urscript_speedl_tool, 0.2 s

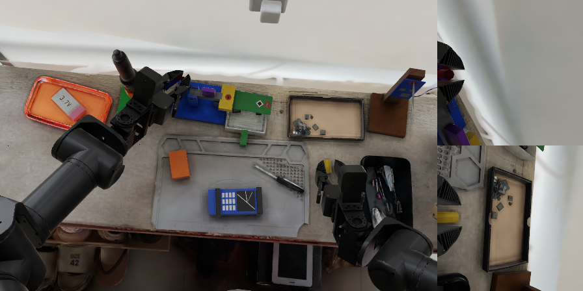R 261 1119 245, -3 65 76, 100 0 4, 26. L -87 1085 455, 48 50 72, 83 0 -56, 13. Camera 1155, 0 97 26, 100 0 0

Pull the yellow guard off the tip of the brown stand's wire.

speedl(in_tool([0.020, 0.000, -0.034, 0.00, 0.00, 0.00]), a=5) # right
rq_move(180) # right
speedl(in_tool([0.000, 0.000, 0.000, 0.00, 0.00, 0.00]), a=5) # left
rq_move(255) # left
